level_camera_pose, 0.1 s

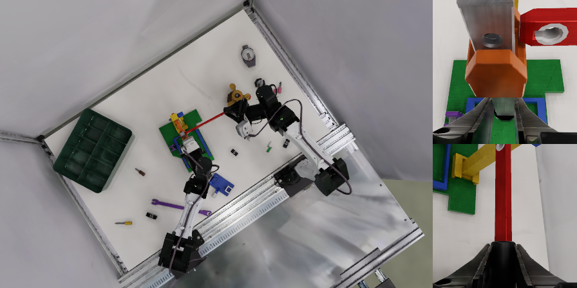R 43 1189 214, -92 37 -12, -35 -67 66, 20. L -119 1272 119, -43 28 86, 89 -2 46, 16. Camera 1425, 0 100 8, 100 0 0
R511797304408537488465433566020 L470818280457528586589498546016

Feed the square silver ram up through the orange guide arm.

R508796304408536483462433563000 L470818280457528586589498545010
